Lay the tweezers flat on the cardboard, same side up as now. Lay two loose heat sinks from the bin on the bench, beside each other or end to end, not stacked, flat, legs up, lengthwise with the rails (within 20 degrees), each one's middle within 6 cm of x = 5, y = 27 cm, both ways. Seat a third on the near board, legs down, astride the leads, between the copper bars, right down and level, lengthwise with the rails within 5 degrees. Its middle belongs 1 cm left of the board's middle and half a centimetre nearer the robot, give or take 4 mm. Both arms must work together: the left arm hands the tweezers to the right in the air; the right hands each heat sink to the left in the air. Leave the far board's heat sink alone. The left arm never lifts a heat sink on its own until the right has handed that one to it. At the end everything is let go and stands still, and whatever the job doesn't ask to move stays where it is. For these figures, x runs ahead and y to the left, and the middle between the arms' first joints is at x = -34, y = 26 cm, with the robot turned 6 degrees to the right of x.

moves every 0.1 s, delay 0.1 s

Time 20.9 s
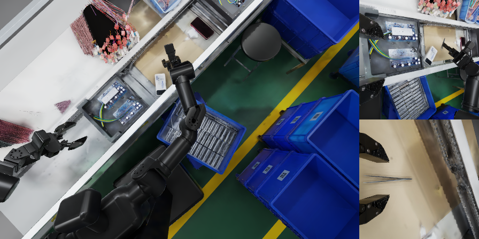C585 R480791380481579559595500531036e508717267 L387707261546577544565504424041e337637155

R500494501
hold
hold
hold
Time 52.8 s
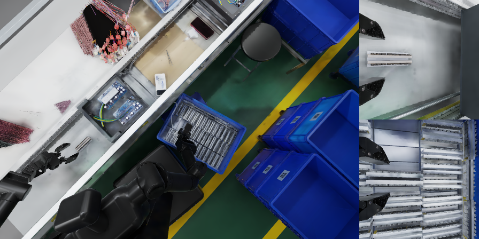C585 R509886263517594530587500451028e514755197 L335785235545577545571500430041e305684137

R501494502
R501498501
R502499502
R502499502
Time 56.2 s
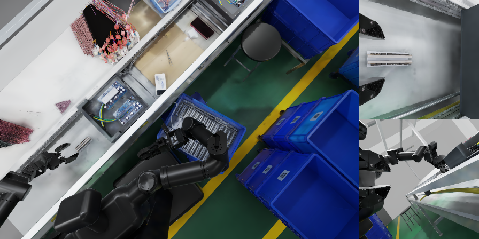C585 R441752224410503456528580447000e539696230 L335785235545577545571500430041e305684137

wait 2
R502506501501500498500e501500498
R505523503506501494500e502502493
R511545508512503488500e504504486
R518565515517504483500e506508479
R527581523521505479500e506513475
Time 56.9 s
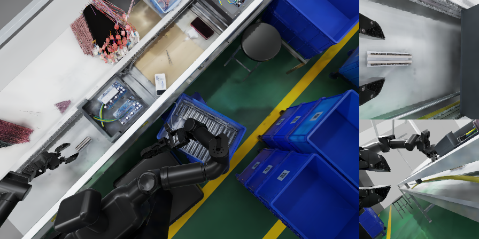C585 R444766225411520459538581456000e540697226 L335785235545577545571500430041e305684137

R536592532523507475500e505517470
R545596540523509471500e504522467
R554596545522511469500e501527465
R561592547520513468500e498532465
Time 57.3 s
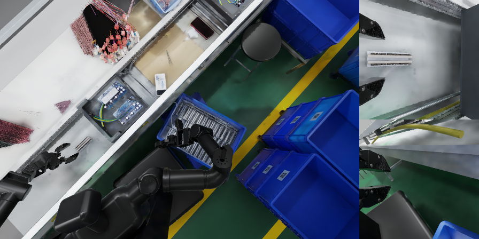C585 R462806239426565480568571478000e541705214 L335785235545577545571500430041e305684137

R565586544518515468500e494537466
R564576539516516469500e490540467
R559564531513516471500e485542470
R549553523510516474500e482542474
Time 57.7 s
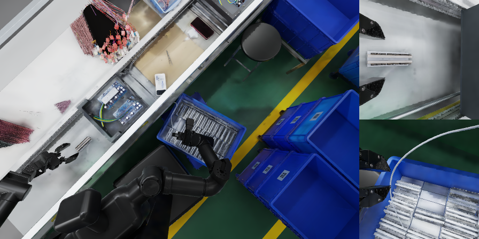C585 R491841257466593513590536477000e538719200 L335785235545577545571500430041e305684137

R538543516508516477500e480540479
R527534510507515481500e479536482
R518526505506513485500e479531486
R510519501504510488500e481526489
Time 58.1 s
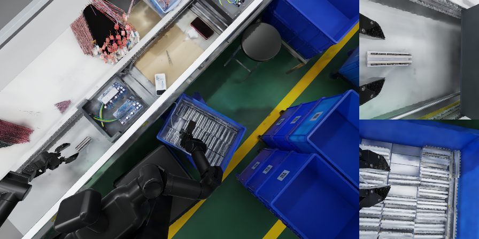C585 R508857263504596528591508460000e531734191 L335785235545577545571500430041e305684137

R504513500502508492500e485520493
R500507500501505496500e491512497
R500503500e496505499
R500502499
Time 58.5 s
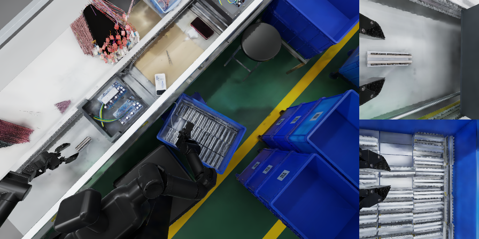C585 R510861264516594530588500452000e526741189 L335785235545577545571500430041e305684137

hold
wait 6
R498506501500500500537
R497511502500500500537
R496514503500499500530
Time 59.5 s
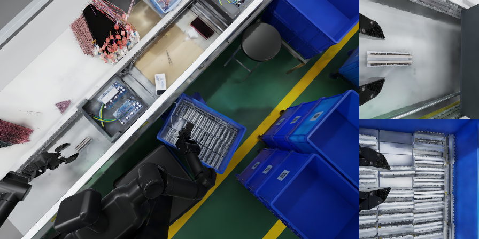C585 R510863263517594530587500451006e525742189 L335785235545577545571500430041e305684137

R497512503500499500513
R496512503
R496513504
R496513504
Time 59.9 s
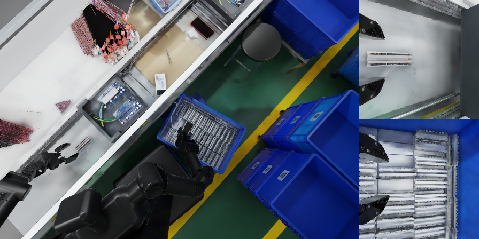C585 R509868265517594530588500452036e522746191 L335785235545577545571500430041e305684137

R497512503
R497511503
R497510502500499500500
R497509502
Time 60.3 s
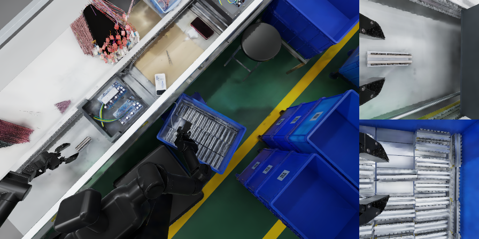C585 R508873266517594530588500452036e520749194 L335785235545577545571500430041e305684137

R498509502
R498508502
R498507501
R498505501
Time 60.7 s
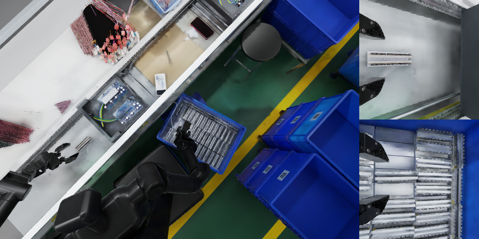C585 R507877266517594530588499453036e518751195 L335785235545577545571500430041e305684137

R498504502
R498504502
R498505501
R499505501500499501500
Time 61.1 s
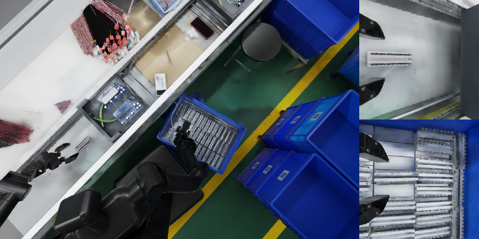C585 R506878267517594530588499453036e517753196 L335785235545577545571500430041e305684137

R499504501
R500504501
R499504502
R499504502
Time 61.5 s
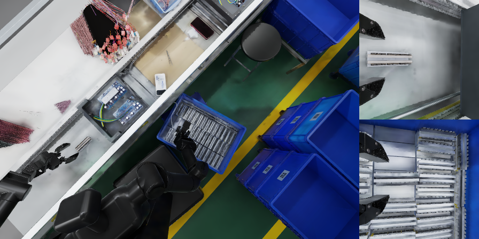C585 R506880267516594530589500453036e516754197 L335785235545577545571500430041e305684137

R498504502
R498504502
R499504501
R499504501
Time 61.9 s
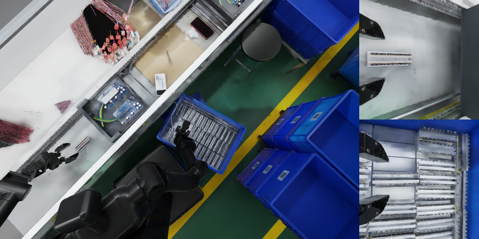C585 R505882268516594530589500454036e515755198 L335785235545577545571500430041e305684137

R499502500
hold
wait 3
R500506500
R500512500
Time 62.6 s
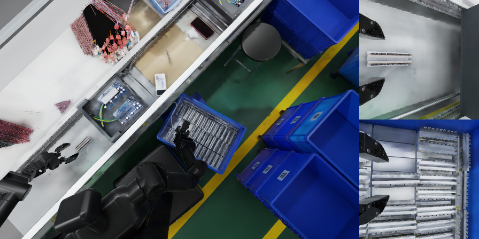C585 R505883268516594530589500454036e514755198 L335785235545577545571500430041e305684137

R500512499
R501512500500499500500
R501513500
R501511500
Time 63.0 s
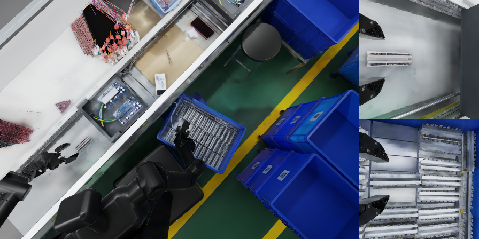C585 R505888268515594531589500455036e512758200 L335785235545577545571500430041e305684137

R500511500
R499511501
R499509500
R500504501500500500463
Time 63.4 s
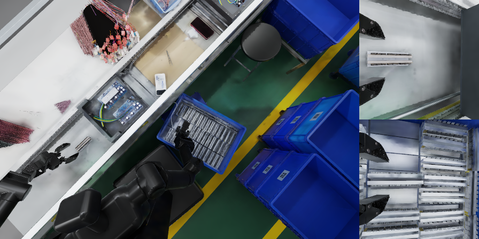C585 R505892268515594531589500455036e509760202 L335785235545577545571500430041e305684137

R501501500500500499463
R500500501500500500472
R499500501500500500472
R499500501500500500472
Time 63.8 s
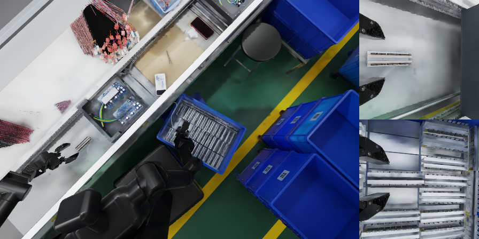C585 R505893268516594530589500455029e508760203 L335785235545577545571500430041e305684137

R499494501
R499488501
R501491501
R503490503
R503486503
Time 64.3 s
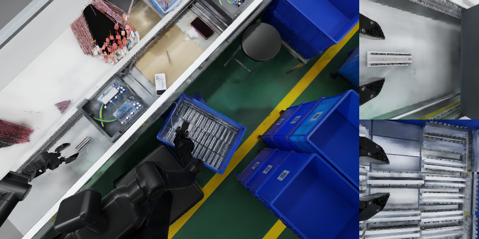C585 R504890267515594530589500455028e510759201 L335785235545577545571500430041e305684137

R503487503
R502488503
R502486502
R502488503
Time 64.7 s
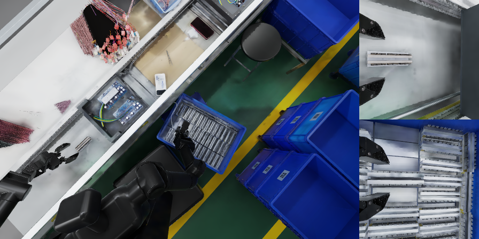C585 R504885267515594530589500455028e513757199 L335785235545577545571500430041e305684137

R503493503
R502497502
R503498502
R502499502
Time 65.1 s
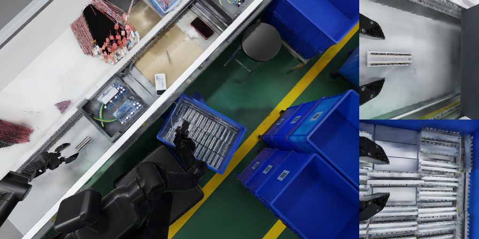C585 R505883267515594530589500455028e514755198 L335785235545577545571500430041e305684137

R502499502
R501499502
R501499502
R501499502
R501499502
R501499502
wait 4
R501499500500500501490e502498500
R503494499499499504490e509492500
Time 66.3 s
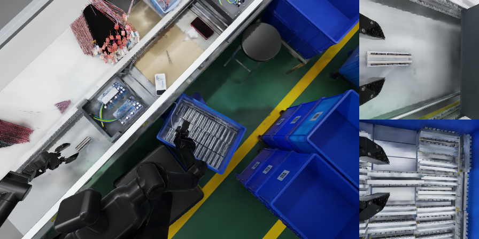C585 R505883268515594530589500455028e515754199 L335785235545577545571500430041e305684137

R504486498497497509490e518484501
R504476498497495513490e526475502
R498464499496493517490e531467504
R486452495495490520490e533460507
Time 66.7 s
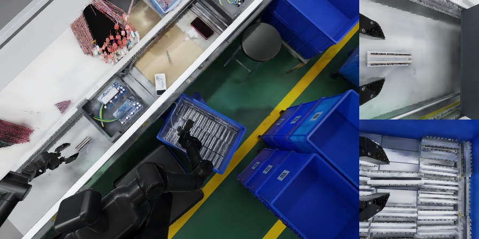C585 R504876267498596527590513459028e523747200 L335785235545577545571500430041e305684137

R471438493495488524490e532454510
R454425485492486529490e530450515
R440412475490484532490e525448520
R431400464487482533490e520448524
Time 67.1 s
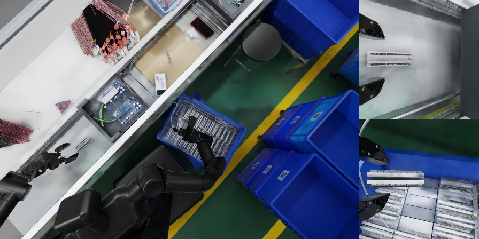C585 R487848262456589513584546472028e535729205 L335785235545577545571500430041e305684137

R427391450483482534490e514451528
R430385443481482534490e508455530
R440383438478483533490e503462530
R452386441476485530490e499469530
